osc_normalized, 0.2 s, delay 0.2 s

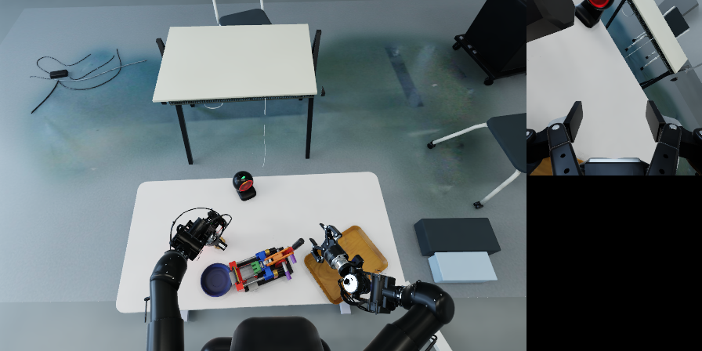R 452 -205 170, 82 35 -45, 57 -50 65, 73. L 461 207 32, 12 -10 -99, -60 -80 1, 41. Camera 79 -10 1292, 49 1 -87, -1 -100 -2

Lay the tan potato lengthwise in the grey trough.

[0.000, 0.000, 0.000, 0.000, 0.000, 0.000, -0.68, -0.029, -0.039, 0.243, -0.006, -0.046, -0.040, 1.00]
